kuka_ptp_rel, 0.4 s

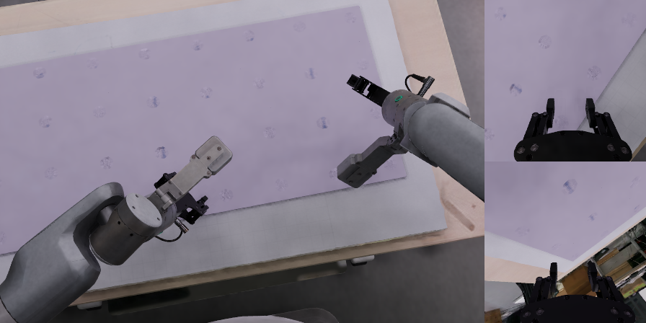R joints 48 63 -67 -101 -47 -5 48, 516 -280 109, 59 10 -80, 46 77 43, 40. L joints -37 36 63 -111 -55 68 15, 396 38 72, 37 -32 -87, -81 -57 -14, 40. Camera 119 -4 1126, 29 -5 -96, -16 -99 0

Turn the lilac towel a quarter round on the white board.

R: PTP_REL {A1 7.10, A2 -7.73, A3 -3.49, A4 17.17, A5 -4.28, A6 -22.04, A7 -0.39}
R: GRIP(39.3)
L: PTP_REL {A1 -13.40, A2 -5.54, A3 13.75, A4 8.11, A5 0.10, A6 0.04, A7 -10.54}
L: GRIP(39.7)
